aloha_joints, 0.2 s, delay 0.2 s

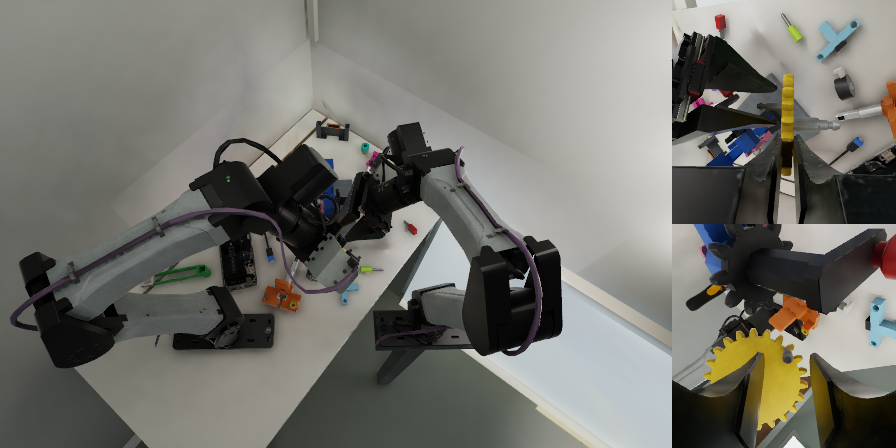R joints 13 68 46 -52 -43 35, 162 -35 142, 5 71 -70, -25 -67 -70, 37. L joints -58 59 63 -66 14 78, 117 2 199, 4 -51 -86, -64 65 -41, 9. Camera -192 -8 837, 47 -2 -88, -2 -100 1
[-1.014, 1.036, 1.099, -1.151, 0.244, 1.361, 0.10, 0.224, 1.193, 0.810, -0.903, -0.751, 0.604, 0.43]

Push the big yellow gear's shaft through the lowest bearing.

[-1.014, 1.036, 1.099, -1.151, 0.244, 1.361, 0.00, 0.228, 1.192, 0.811, -0.880, -0.726, 0.639, 0.38]
